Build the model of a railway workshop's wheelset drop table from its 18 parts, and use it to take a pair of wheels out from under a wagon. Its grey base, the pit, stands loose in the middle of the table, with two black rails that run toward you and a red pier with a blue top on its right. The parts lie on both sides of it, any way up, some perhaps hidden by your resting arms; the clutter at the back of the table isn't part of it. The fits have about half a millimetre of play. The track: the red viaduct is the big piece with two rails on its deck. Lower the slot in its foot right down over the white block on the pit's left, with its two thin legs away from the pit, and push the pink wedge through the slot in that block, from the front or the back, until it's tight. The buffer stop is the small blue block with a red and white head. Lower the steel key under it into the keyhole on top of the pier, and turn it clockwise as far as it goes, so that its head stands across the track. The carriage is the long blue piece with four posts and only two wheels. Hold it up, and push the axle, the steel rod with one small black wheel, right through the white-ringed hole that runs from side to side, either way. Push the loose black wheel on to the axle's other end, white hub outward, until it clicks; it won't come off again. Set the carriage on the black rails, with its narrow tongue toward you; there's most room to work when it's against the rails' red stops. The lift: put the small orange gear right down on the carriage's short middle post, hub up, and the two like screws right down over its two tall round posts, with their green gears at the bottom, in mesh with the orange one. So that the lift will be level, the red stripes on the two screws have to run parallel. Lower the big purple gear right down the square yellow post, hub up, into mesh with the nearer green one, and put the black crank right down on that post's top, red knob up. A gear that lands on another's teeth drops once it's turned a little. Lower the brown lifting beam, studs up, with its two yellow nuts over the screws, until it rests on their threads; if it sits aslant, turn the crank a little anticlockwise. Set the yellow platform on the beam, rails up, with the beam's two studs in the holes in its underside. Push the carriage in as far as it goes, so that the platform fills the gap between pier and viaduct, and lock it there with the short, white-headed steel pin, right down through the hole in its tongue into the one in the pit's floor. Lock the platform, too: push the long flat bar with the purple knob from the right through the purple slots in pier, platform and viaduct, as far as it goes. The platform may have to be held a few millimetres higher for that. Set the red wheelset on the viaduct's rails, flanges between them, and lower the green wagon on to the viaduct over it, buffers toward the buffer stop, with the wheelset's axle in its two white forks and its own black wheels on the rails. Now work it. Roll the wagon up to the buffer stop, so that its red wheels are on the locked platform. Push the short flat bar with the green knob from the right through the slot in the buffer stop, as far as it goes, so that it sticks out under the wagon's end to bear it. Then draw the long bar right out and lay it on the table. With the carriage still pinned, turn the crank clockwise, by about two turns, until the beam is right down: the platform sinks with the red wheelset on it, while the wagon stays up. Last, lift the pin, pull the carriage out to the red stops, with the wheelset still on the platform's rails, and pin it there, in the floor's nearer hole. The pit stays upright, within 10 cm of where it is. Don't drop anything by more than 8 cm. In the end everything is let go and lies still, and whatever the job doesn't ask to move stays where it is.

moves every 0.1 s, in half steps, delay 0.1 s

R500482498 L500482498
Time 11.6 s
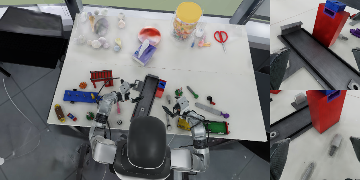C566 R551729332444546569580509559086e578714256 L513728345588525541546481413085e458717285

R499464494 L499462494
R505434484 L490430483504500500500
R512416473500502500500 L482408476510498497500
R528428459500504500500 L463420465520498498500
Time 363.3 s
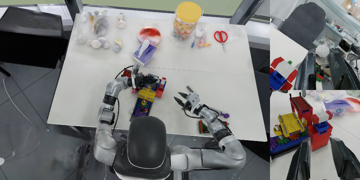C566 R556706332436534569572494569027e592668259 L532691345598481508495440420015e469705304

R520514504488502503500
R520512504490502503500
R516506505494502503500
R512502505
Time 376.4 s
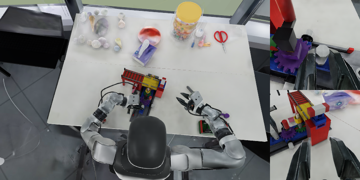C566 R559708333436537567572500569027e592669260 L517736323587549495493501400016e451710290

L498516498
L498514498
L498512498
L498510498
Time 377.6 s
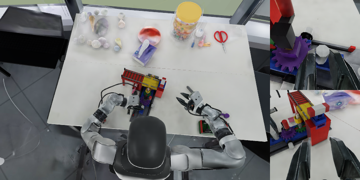C566 R559708333436537567572500569027e592669260 L517737323587549495494501400017e451710290

L494496499500500500506
L492490499
L484486499
L480482502
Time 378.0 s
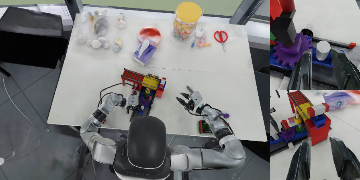C566 R559708333436537567572500569027e592669260 L515738323586551496495502400024e451710289

L484480501
L490480501
L490480501
L490480501
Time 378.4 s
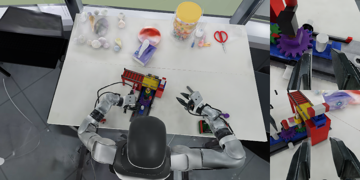C566 R559708333436537567572500569027e592669260 L512737323585552496495501400024e448708289

L490480501
L494482501
L498484500
L502486500
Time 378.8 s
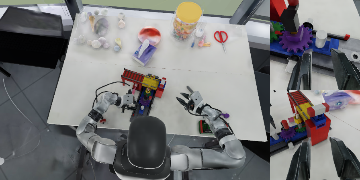C566 R559708333436537567572500569027e592669260 L509735323586552496495501400024e447708288

L504488500
L504490500
L504490500
L504492500
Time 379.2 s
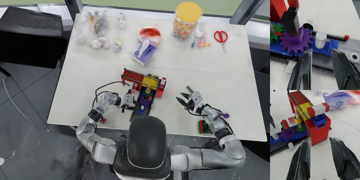C566 R559708333436537567572500569027e592669260 L510735323586551496495501400024e447708288

L502494500
hold
hold
hold
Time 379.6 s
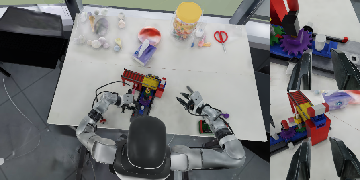C566 R559708333436537567572500569027e592669260 L510734323587550496494501400024e447707288

hold
L487480507502492500500
L473462513502484498500
L453440518501470494500
L444426523501462492500
L436422528503458490500
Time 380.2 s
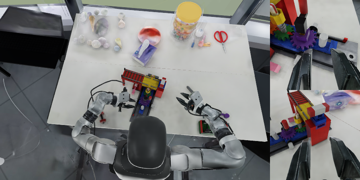C566 R559708333436537567572500569027e592669260 L504727325587549506506502400024e442705285

L436424530503458490500
L434436530503456490500
L433442532503456490500
L434456530503458490500
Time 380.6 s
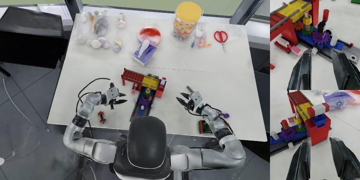C566 R559708333436537567572500569027e592669260 L493715330585544529531502405024e436700278

L442466527503464492500
L452476523504470496500
L467484517502480498500
L471494513502484498500
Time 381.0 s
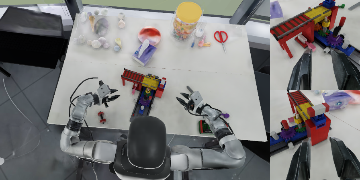C566 R559708333436537567572500569027e592669260 L485710334580539546549502413024e434699273

L471498513500484498500
L471500513500484498500
L473500513500484498500
L475502510498486498500
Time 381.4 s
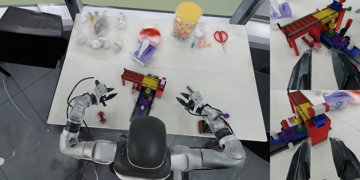C566 R559708333436537567572500569027e592669260 L482708336577538552555503417024e434699272

L475502510498486498500
L477502510498486498500
L479504508498488498500
L484506505498492498500
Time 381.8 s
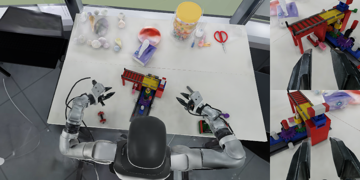C566 R559708333436537567572500569027e592669260 L479708337574537557560502420024e434700271

L488506503498494500500
L490506503
L490506503
L492506503
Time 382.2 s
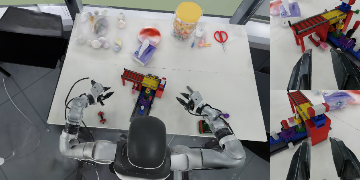C566 R559708333436537567572500569027e592669260 L478708337573537558562502421024e434700270

L492506503
L494506503
L494504501
L496502500
hold
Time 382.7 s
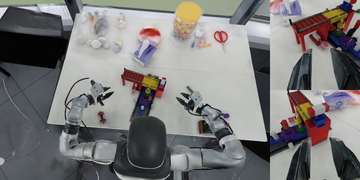C566 R559708333436537567572500569027e592669260 L477708338572537558563501422024e434700270

hold
hold
hold
R500500500500500500514
R500500500500500500514
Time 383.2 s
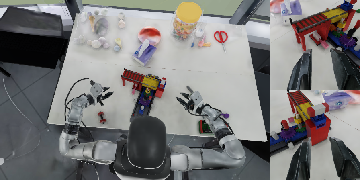C566 R559708333436537567572500569030e592669260 L477708338572537559563501422024e434700270

R500500500500500500508
hold
hold
hold
